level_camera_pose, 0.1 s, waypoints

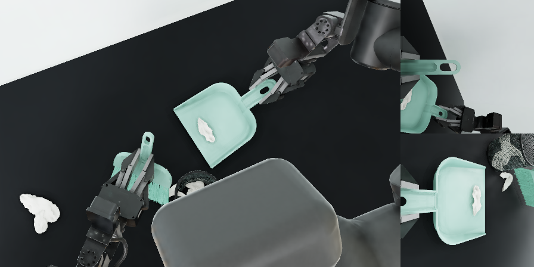R 131 1080 400, -58 73 -36, -53 -1 85, 30. L -108 994 231, 38 17 91, 92 1 -39, 19. Camera 1128, 0 96 27, 100 0 0
R533770350442573464447499585030 L473748308538517591592501461019

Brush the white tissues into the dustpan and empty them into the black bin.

R532773349442573463446500584000 L474751309539518590592500461000
